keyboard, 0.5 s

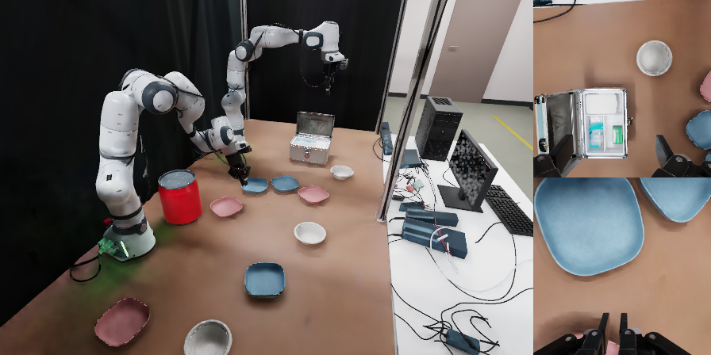R -116 770 1229, 32 93 -15, 85 -36 -39, 15. L 354 409 1611, 9 100 0, -35 3 -94, 87. Camera 875, 0 51 86, 100 0 0

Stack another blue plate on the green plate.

R> a24 f9 w106 q11 x1
